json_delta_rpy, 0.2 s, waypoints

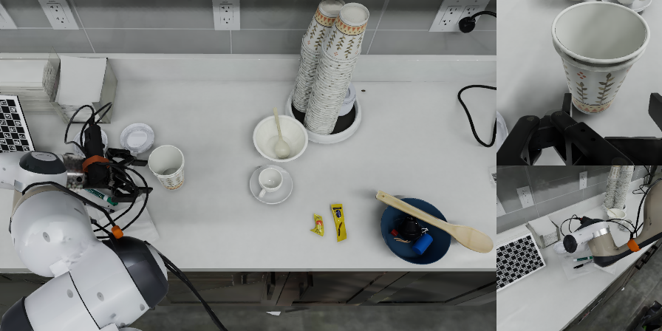R 598 181 78, 23 -81 -54, -96 -27 -1, 75. Camera 122 -73 1075, 46 -1 -89, 0 -100 1

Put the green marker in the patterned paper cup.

{"arm": {"position": {"x": -3.4, "y": 27.0, "z": 4.7}, "rotation": {"roll": 10.4, "pitch": -0.1, "yaw": -6.9}, "grip": 0.39}}
